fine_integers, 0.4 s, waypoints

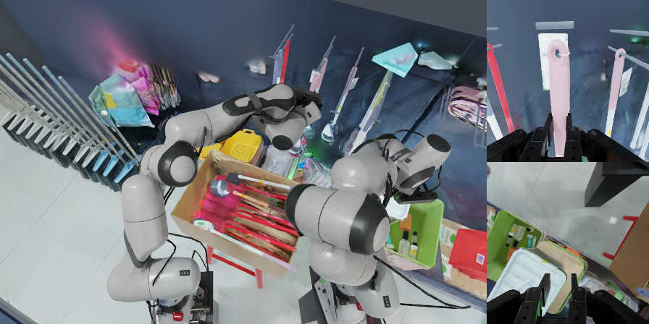R 278 -522 935, -4 0 -100, 0 100 0, 30. L 685 -255 1089, 85 -46 -26, -48 -88 -2, 19. Camera -154 39 1988, 51 0 -86, -5 -100 -2
27795,-52231,93516,-47,-30998,72,2993,68527,-25522,108851,22117,-5862,17046,1860

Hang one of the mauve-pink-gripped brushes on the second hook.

27794,-52227,93500,-49,-30997,77,2997,69050,-25748,108409,22191,-5731,16805,22
